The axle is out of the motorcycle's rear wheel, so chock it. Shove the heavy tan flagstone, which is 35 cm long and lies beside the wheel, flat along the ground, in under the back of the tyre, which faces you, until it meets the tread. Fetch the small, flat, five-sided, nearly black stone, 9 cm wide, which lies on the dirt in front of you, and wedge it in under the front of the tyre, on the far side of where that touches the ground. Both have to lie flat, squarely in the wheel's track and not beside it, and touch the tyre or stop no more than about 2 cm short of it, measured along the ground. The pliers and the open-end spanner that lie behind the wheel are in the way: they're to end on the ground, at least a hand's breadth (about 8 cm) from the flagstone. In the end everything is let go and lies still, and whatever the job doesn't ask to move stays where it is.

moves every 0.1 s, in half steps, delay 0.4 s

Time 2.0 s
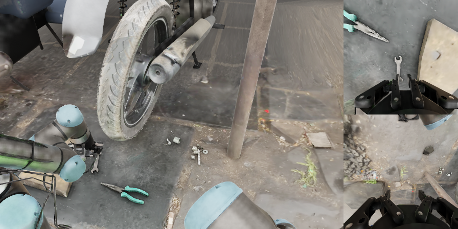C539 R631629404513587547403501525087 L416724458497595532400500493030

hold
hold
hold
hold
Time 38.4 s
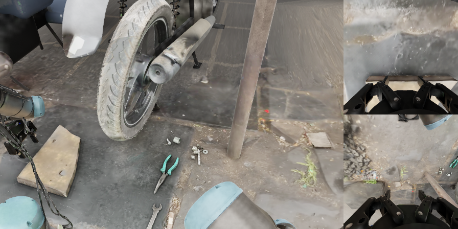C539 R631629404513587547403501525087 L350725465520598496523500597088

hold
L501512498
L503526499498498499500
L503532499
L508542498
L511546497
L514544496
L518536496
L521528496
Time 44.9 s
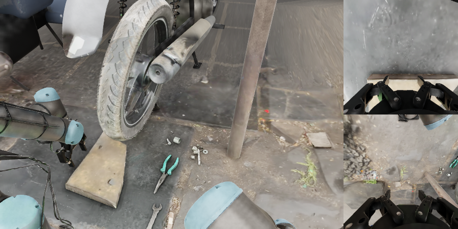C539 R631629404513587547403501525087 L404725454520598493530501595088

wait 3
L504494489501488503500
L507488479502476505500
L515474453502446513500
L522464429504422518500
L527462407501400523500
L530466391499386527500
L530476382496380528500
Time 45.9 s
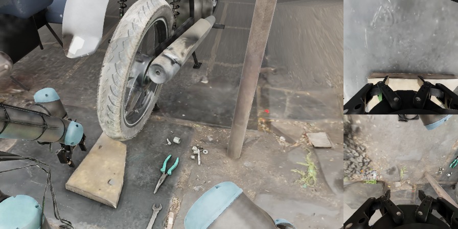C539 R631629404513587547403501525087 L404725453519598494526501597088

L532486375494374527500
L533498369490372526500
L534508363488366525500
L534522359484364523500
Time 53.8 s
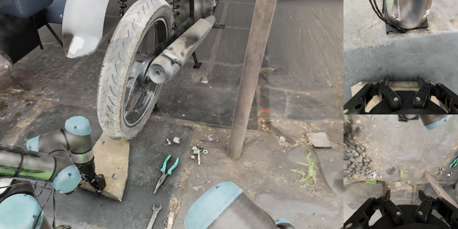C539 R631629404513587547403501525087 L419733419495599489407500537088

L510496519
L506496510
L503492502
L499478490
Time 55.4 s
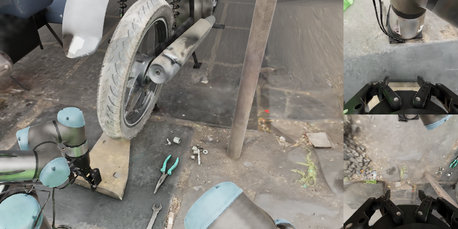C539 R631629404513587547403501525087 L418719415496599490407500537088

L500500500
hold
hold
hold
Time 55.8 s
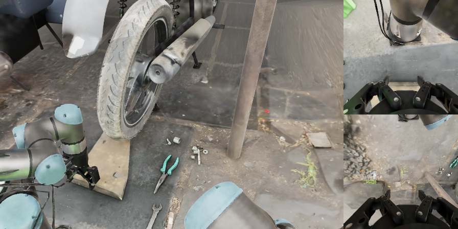C539 R631629404513587547403501525087 L417717414496599490407500537088

hold
hold
hold
hold
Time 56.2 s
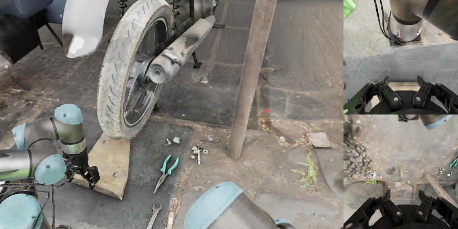C539 R631629404513587547403501525087 L417717414496599490407500537088

hold
hold
hold
hold
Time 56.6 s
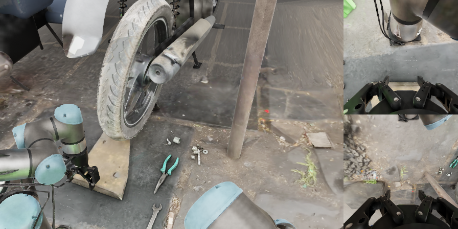C539 R631629404513587547403501525087 L417717414496599490407500537088

hold
hold
hold
hold
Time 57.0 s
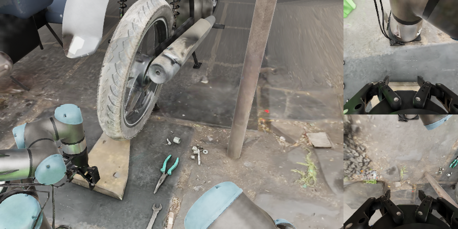C539 R631629404513587547403501525087 L417717414496599490407500537088

done
